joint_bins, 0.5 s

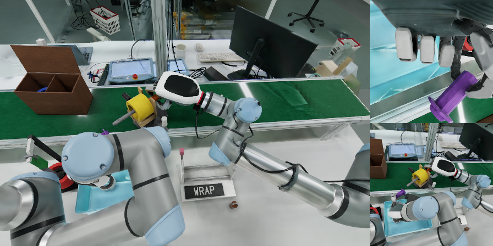R joints 47 -46 83 -164 -95 -118, 642 122 271, 7 71 -70, 56 55 62, 23, tips 27 93 188, 29 133 192, 32 113 125, 3 132 142, -23 143 118. L joints -18 -147 -113 143 85 -103, 434 317 259, 88 43 -20, -18 -8 -98, 26, tips -19 98 192, -22 138 197, -19 114 125, -3 124 104, 16 127 84. Camera 154 25 818, 56 -4 -83, 1 -100 6

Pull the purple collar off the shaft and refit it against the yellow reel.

128 128 128 128 128 128 0 128 128 128 128 128 128 128 128 128 128 128 128 128 128 128 129 125 133 127 124 117 0 128 128 128 128 128 128 128 128 128 128 128 128 128 128 128
